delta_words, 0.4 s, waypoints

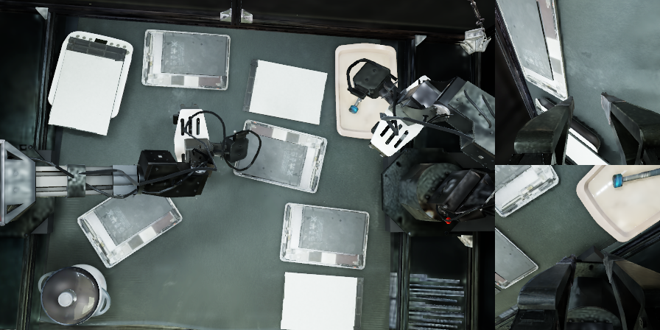R 307 676 119, 1 100 0, 65 0 76, 26. L -97 774 152, -15 78 60, -4 60 -80, 27. Camera 840, 6 100 7, 100 -6 0

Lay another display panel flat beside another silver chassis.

R right 0 tipaway 0 open 1 L left 58 up 13 near 13 tipaway 10 ccw 25 tipleft 2 open 1
